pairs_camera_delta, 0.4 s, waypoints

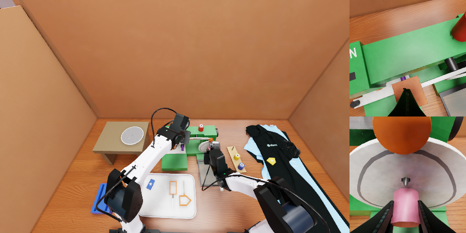R 212 204 831, 1 -32 95, 100 -3 -2, 26. L 44 105 772, 25 11 96, 94 21 -26, 0. Camera 863, -3 -70 -71

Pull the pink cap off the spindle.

R: position x=+4 y=+52 z=-26 rotation rx=-0.3 ry=+0.5 rz=-0.2 grip=-12 | L: position x=+0 y=+1 z=+0 rotation rx=-0.2 ry=-0.7 rz=-0.4
